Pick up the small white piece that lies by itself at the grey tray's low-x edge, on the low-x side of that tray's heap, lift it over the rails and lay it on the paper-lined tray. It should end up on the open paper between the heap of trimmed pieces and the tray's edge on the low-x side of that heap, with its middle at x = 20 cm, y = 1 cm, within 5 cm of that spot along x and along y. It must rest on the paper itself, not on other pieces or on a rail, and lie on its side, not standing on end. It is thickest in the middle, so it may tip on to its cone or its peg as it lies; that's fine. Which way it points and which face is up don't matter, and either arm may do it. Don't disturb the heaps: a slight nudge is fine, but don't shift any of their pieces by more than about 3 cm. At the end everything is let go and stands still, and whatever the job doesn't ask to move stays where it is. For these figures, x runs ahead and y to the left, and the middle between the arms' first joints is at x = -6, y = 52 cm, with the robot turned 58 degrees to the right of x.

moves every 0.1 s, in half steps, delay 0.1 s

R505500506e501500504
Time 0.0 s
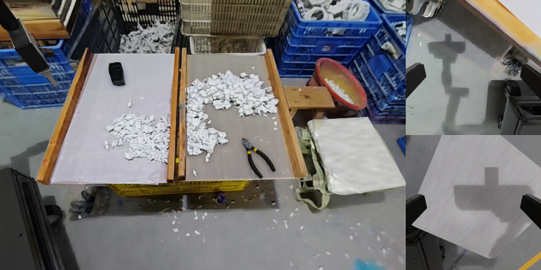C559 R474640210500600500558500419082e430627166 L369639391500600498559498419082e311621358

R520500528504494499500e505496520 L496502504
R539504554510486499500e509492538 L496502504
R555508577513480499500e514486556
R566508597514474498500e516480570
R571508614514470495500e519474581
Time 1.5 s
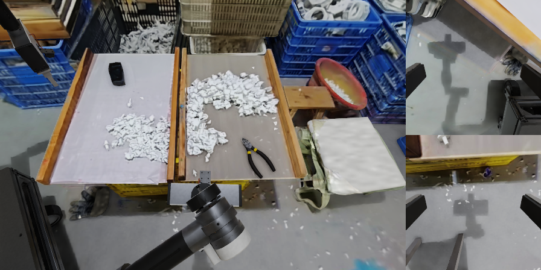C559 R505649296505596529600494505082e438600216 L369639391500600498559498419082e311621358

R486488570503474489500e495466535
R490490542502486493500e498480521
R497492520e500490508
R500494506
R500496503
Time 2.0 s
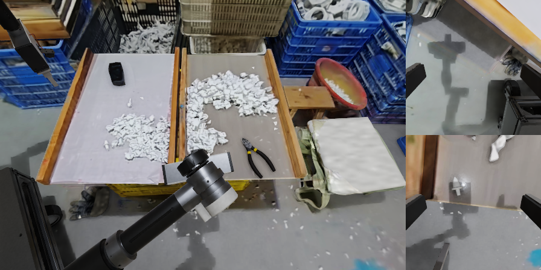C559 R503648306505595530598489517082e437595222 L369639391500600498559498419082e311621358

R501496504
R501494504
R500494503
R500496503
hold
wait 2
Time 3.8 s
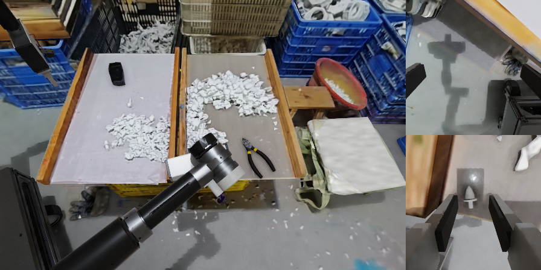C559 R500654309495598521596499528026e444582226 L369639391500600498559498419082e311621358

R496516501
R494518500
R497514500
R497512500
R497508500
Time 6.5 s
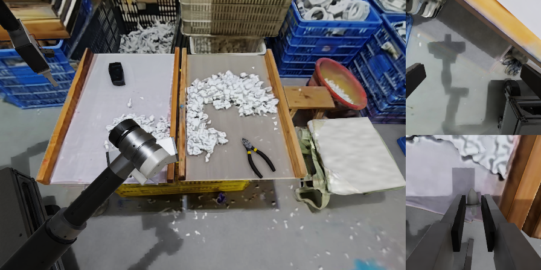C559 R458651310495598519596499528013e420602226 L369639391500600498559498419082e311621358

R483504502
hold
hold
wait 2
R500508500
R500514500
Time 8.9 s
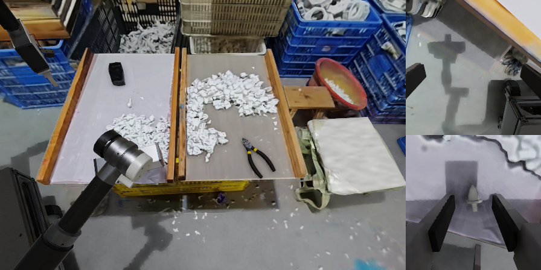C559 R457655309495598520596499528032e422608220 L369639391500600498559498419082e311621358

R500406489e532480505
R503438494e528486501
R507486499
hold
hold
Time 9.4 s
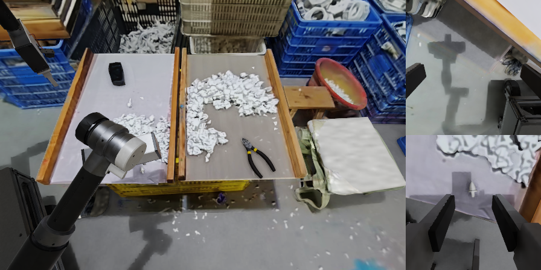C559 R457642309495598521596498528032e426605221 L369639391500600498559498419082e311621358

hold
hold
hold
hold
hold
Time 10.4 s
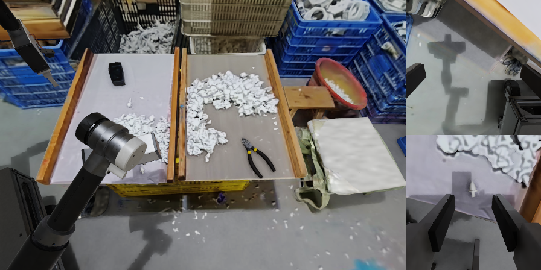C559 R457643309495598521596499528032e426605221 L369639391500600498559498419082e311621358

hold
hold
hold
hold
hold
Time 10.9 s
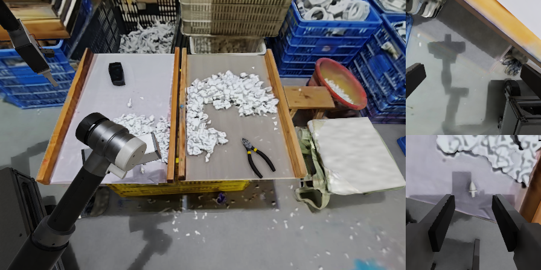C559 R457643309495598521596499528032e426605221 L369639391500600498559498419082e311621358

done
